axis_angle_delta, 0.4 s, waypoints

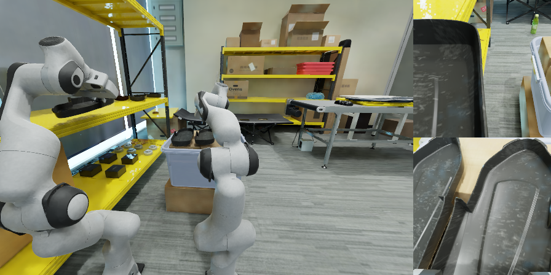R 538 -129 687, 40 31 -86, 31 -93 -19, 49. L 201 341 863, 70 12 -71, 12 -99 -5, 13. Camera -520 -225 943, 94 9 -32, 10 -100 0

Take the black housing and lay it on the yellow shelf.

right position: 0.7 -0.9 -2.0; rotation: -0.07 -0.02 -1.00 17.7; gripper: 5.1
left position: -5.0 13.2 0.8; rotation: -0.03 0.02 1.00 31.5; gripper: 0.0
